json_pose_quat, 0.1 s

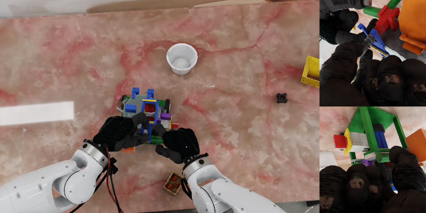R 375 -43 135, 22 78 -59, -97 18 -14, 24, tips 13 -127 198, 9 -165 197, 8 -122 129, 21 -120 123, 32 -118 111. L 385 -17 197, -8 -96 -28, 99 -5 -9, 11, tips -1 130 185, -5 158 187, -1 122 126, 9 123 120, 18 125 100. Camera 79 -20 1214, 34 -3 -94, -9 -100 0
{"right": {"position": [0.375, -0.043, 0.135], "rotation": [0.385, -0.595, 0.663, 0.241], "gripper": 0.024, "thumb": [0.013, -0.127, 0.198], "index": [0.009, -0.165, 0.197], "middle": [0.008, -0.122, 0.129], "ring": [0.021, -0.120, 0.123], "little": [0.032, -0.118, 0.111]}, "left": {"position": [0.385, -0.017, 0.197], "rotation": [0.387, 0.562, 0.568, -0.460], "gripper": 0.011, "thumb": [-0.001, 0.130, 0.185], "index": [-0.005, 0.158, 0.187], "middle": [-0.001, 0.122, 0.126], "ring": [0.009, 0.123, 0.120], "little": [0.018, 0.125, 0.100]}}

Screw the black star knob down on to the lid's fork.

{"right": {"position": [0.372, -0.053, 0.145], "rotation": [0.384, -0.594, 0.666, 0.237], "gripper": 0.030, "thumb": [0.012, -0.126, 0.198], "index": [0.008, -0.166, 0.197]}, "left": {"position": [0.386, -0.017, 0.197], "rotation": [0.388, 0.562, 0.569, -0.459], "gripper": 0.014, "thumb": [-0.001, 0.130, 0.184], "index": [-0.005, 0.157, 0.187], "middle": [-0.001, 0.122, 0.125]}}
